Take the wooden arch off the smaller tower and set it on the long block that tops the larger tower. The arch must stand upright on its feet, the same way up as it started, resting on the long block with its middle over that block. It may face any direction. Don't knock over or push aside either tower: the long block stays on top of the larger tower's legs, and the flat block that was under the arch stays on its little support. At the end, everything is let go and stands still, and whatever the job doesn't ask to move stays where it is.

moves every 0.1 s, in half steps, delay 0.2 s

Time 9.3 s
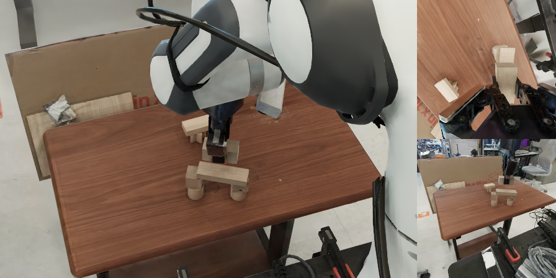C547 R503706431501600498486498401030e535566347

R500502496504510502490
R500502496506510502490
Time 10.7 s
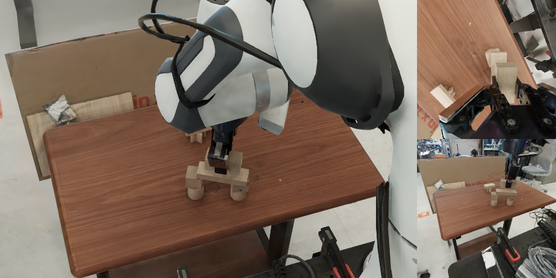C547 R504708428500600500480500402030e536565346

hold
R498516508
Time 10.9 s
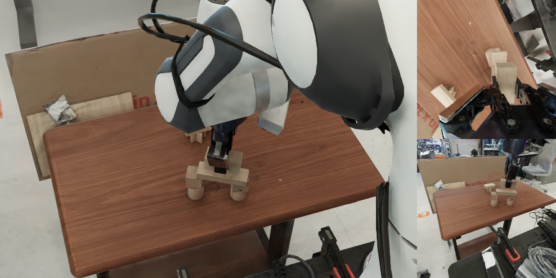C547 R504708428500600500480500402030e536565346

R498532514502500500490
R498536514
R498538510
R500530506498498498531
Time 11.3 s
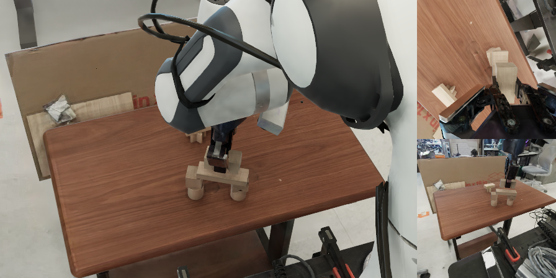C547 R504708429499600501480501402030e535565346

R498522506498498498531
R498516508500498498531
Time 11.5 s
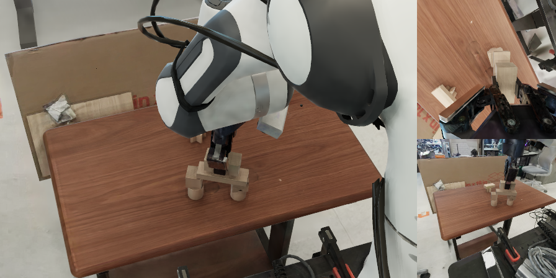C547 R504710428499600501480501402030e535566347

R498512508500498500521
R500512508500498498512
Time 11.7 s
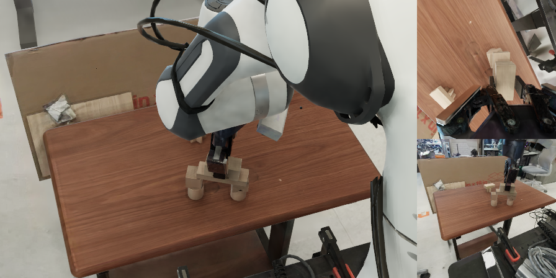C547 R504711428499600501480501402043e535566348

R500512508
R500510506
